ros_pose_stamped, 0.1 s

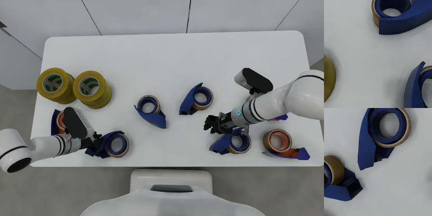R 258 -112 173, -9 40 -91, -36 -87 -34, 15. L 233 276 101, 20 -24 -95, -79 -62 -1, 3. Camera 159 17 849, 24 4 -97, 1 -100 -4
right_pose: {position: {x: 0.2581, y: -0.1119, z: 0.1729}, orientation: {x: -0.963, y: 0.172, z: 0.083, w: 0.192}}
right_gripper: {position: 0.0150}
left_pose: {position: {x: 0.2328, y: 0.2762, z: 0.1007}, orientation: {x: 0.888, y: -0.431, z: 0.142, w: 0.066}}
left_gripper: {position: 0.0027}

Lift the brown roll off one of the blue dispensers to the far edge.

right_pose: {position: {x: 0.2497, y: -0.0769, z: 0.1707}, orientation: {x: -0.951, y: 0.215, z: 0.107, w: 0.195}}
right_gripper: {position: 0.0143}
left_pose: {position: {x: 0.2177, y: 0.2668, z: 0.0986}, orientation: {x: 0.887, y: -0.434, z: 0.142, w: 0.068}}
left_gripper: {position: 0.0000}
